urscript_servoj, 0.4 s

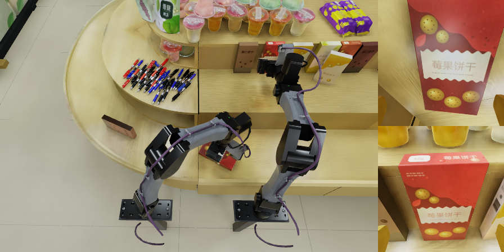R joints -10 103 82 5 -8 -2, 553 -301 269, 96 -2 -28, -2 -100 -1, 93. L joints -54 114 88 -61 -9 65, 248 -71 68, 17 4 -98, -86 49 -13, 92. Camera -162 34 944, 51 3 -86, 1 -100 -2
servoj([-0.1672, 1.7973, 1.4244, 0.0880, -0.1428, -0.0325]) # right
rq_move(1) # right
servoj([-0.9479, 1.9845, 1.5407, -1.0587, -0.1578, 1.1340]) # left
rq_move(2) # left

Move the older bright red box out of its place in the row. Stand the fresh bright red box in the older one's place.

servoj([-0.1669, 1.7892, 1.4345, 0.0832, -0.1458, -0.0296]) # right
rq_move(0) # right
rq_move(0) # left
